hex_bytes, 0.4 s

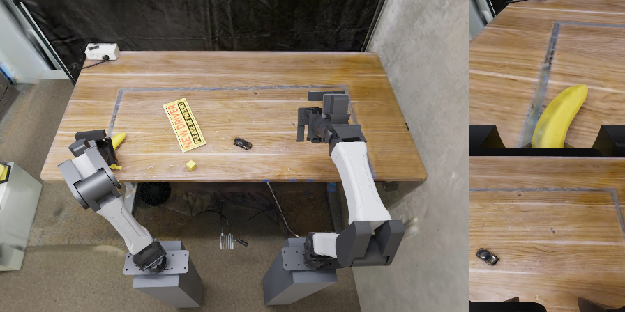R 257 738 536, -3 68 73, 100 0 4, 74. L -473 952 589, -15 50 85, 98 0 18, 33. Camera 965, 1 85 52, 100 -2 0

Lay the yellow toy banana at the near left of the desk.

8008008008008008000008068008067FC803804281
